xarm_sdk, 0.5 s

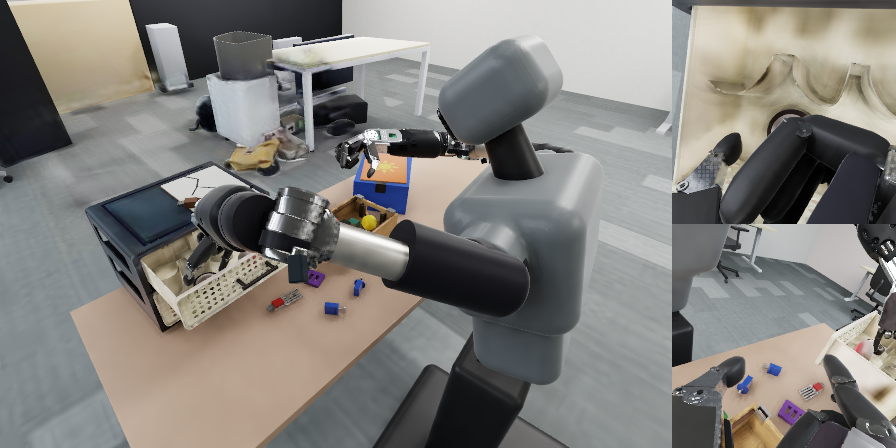R 385 -52 265, -52 82 -25, 74 58 34, 62, tips 23 2 163, 10 77 151, -2 34 79, -16 33 80, -26 24 71. L 461 363 177, 28 37 -89, 14 -93 -35, 70, tips -23 -5 164, -11 80 149, 2 34 81, 17 33 81, 27 23 72. Camera -56 613 679, 49 -64 -59, -80 -61 0
right.set_servo_cartesian([385.3, -51.6, 264.9, 126.1, -64.8, 178.9])
right.set_gripper_position(507)
right.move_thumb(22.5, 2.0, 163.3)
right.move_index(9.9, 76.8, 151.2)
right.move_middle(-1.9, 34.0, 79.4)
right.move_ring(-16.1, 33.3, 79.9)
right.move_little(-25.7, 24.3, 71.3)
left.set_servo_cartesian([461.5, 363.0, 177.4, -158.6, -18.0, 1.4])
left.set_gripper_position(576)
left.move_thumb(-22.8, -5.2, 164.5)
left.move_index(-11.0, 80.4, 148.7)
left.move_middle(1.6, 33.9, 81.0)
left.move_ring(17.0, 32.6, 80.6)
left.move_little(26.6, 23.3, 71.8)

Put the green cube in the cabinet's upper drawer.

right.set_servo_cartesian([385.1, -51.5, 264.9, 125.9, -64.8, 179.1])
right.set_gripper_position(562)
right.move_thumb(22.6, 2.8, 163.3)
right.move_index(9.9, 76.4, 151.2)
left.set_servo_cartesian([461.6, 362.3, 234.5, -159.0, -18.5, 1.6])
left.set_gripper_position(621)
left.move_thumb(-22.8, -4.8, 164.5)
left.move_index(-11.0, 80.1, 148.8)
